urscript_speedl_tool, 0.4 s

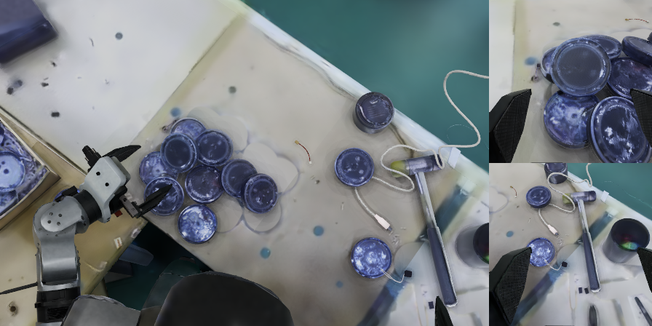R 292 784 -15, -7 57 82, 100 3 6, 82. L -145 912 186, 70 42 57, 64 -4 -77, 77. Camera 973, 0 98 21, 100 0 0

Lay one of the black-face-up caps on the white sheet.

speedl(in_tool([0.000, 0.000, 0.000, 0.00, 0.00, 0.00]), a=5) # right
rq_move(0) # right
speedl(in_tool([0.004, 0.005, 0.084, -0.03, -0.05, -0.01]), a=5) # left
rq_move(17) # left
